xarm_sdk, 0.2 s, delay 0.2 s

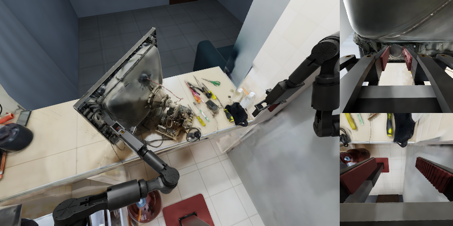R 438 -440 235, -2 -1 -100, 0 -100 1, 86. L 593 293 305, 84 54 0, 0 0 -100, 33. Camera 228 127 864, 49 -16 -86, -32 -95 0
right.set_servo_cartesian([438.3, -439.8, 235.0, 179.4, 0.9, 0.3])
right.set_gripper_position(850)
left.set_servo_cartesian([593.4, 292.6, 305.4, -90.2, 0.2, -57.2])
left.set_gripper_position(326)

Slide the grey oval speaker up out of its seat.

right.set_servo_cartesian([438.4, -440.0, 235.0, 179.5, 0.9, 0.3])
left.set_servo_cartesian([593.9, 292.3, 331.9, -89.6, 0.1, -57.2])
left.set_gripper_position(254)
